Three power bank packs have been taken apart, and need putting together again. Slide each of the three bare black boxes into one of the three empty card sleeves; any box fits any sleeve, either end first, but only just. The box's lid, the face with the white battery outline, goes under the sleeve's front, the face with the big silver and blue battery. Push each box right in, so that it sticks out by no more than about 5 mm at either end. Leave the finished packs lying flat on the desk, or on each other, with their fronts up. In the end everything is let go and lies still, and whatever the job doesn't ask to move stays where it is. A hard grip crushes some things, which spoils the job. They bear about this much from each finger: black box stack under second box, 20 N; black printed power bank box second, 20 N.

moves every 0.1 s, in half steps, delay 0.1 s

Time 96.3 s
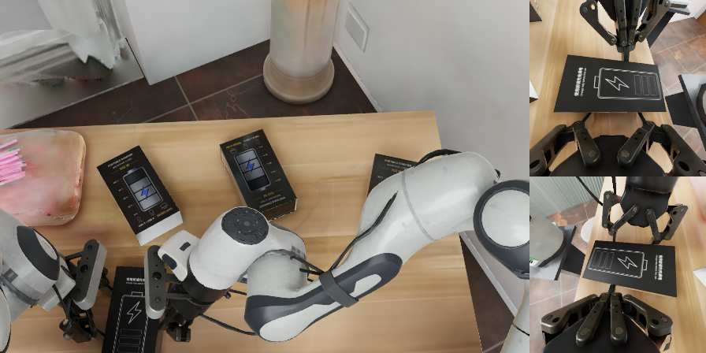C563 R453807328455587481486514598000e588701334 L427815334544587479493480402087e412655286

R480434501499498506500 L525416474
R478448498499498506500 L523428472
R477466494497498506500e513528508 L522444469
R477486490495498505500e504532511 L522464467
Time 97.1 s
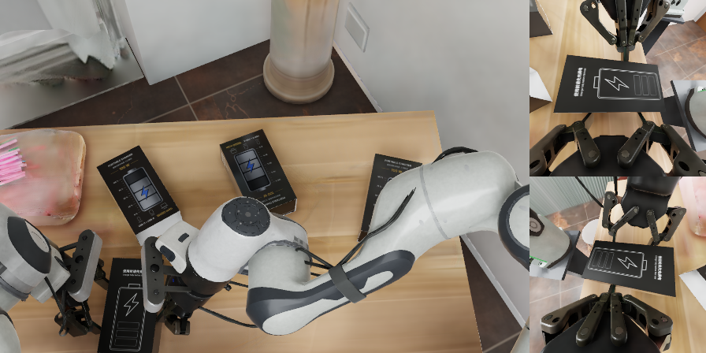C563 R453798329455588483485512598000e593700333 L428806334545587479494480402087e417652278

R477498494493500505500 L524484470496502497500
R477498494493500505500 L524484470496502497500
R490496500494506501500 L536480478498496498500
R503494509492512497500 L551478485500488498500
R521496532492522497500 L570476494502480500500
R533498553494528497500 L587476501504474501500
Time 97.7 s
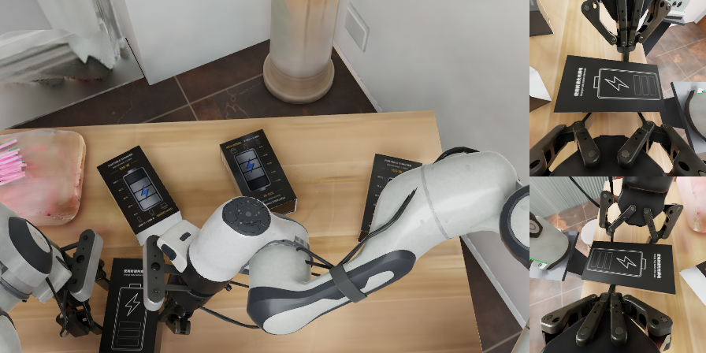C563 R455799330456588483489514598000e594700332 L429805335545587480497479402087e418652277

R544500564498534500500 L598478507504470501500
R551502570502536500500 L606480506504468501500
R537502557506530501500e525480482 L596482498502474500500
R534504549504532503500e522478481 L597494503500472498500
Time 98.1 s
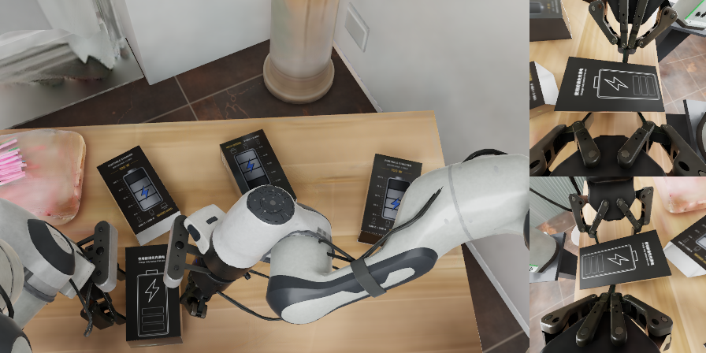C563 R464800339456589488506516598000e601699329 L438805340545588489512482402087e421652275

R530506540501532504500 L596504509498470498500
R516504527501524506500 L582506506499478496500
R506506523501520508500 L575508513499480496500
R498508524500520510500 L572512521499482494500
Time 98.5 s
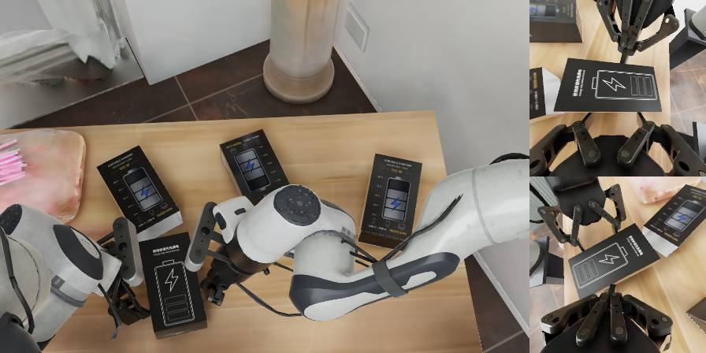C563 R472802346455589496522516596000e606697326 L446805343544590496525483405087e424652275

R477512524501512508500 L555514524499488492500
R466516520501504506500 L543516524497494491500
R454514518 L532514524498498489500
R446512519501498504500 L526512525500500490500
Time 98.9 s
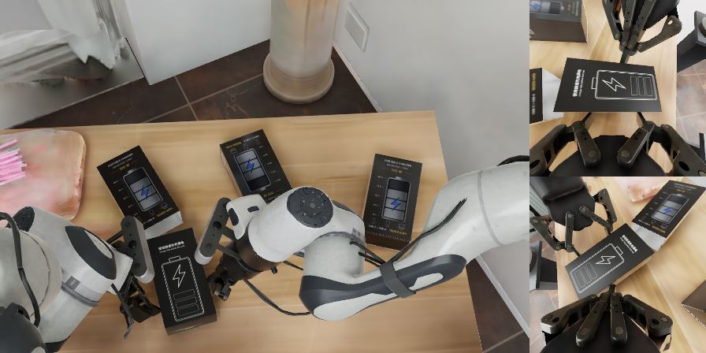C563 R475804350453588498528517594000e607696326 L449808345544590498530483406087e424653279

R442512516501496506500 L521508522500502490500
R441510512501494506500 L521504520502504490500
R439510510499494508500 L519502518502506490500
R440512508499494508500 L520502516502506490500
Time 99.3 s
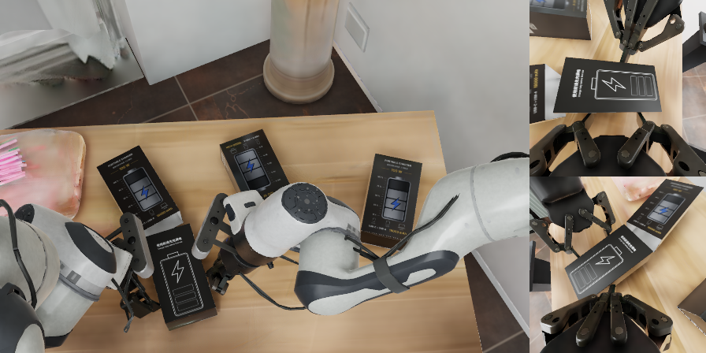C563 R474805353454589500529515595000e605697327 L448811347545589499532483407087e422654283

R438512505497494508500 L520502514502508490500
R441510500496494510500 L523500510501508492500
R444508496496494510500 L525496506501508492500
R446506495496494510500 L528494503501508492500
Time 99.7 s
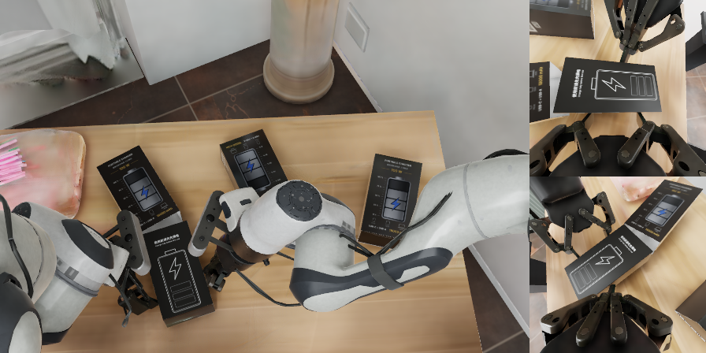C563 R472806355455589500529514595000e603697328 L446812349545589499532483407087e420655286

R448504493496494510500 L530492501501508492500
R449504491496494510500 L530492501501508492500
R449504491496494510500 L528492501501508492500
R449504491496494510500 L528492501501508492500
R449504491496494510500 L530492501501508492500
R457494490502496498500 L534484502505506483500
R463482490508498489500 L540478503511504473500
R452488496503496492500 L533482508508504475500
